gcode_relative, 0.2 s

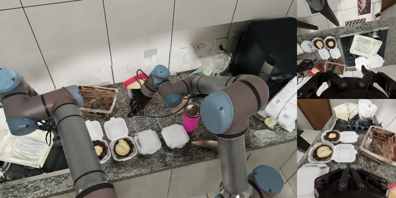R 505 134 86, -4 51 -86, 99 12 2, 0. L 419 492 349, 33 -6 -94, 17 98 0, 88. Camera -294 231 1214, 61 -15 -78, -23 -97 0

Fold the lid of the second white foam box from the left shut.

T1 G91 G1 X-0.3 Y0.0 Z-0.1 A0.0 B0.0 C0.0 S0.0
T2 G91 G1 X0.0 Y0.0 Z0.0 A0.0 B0.0 C0.0 S87.4
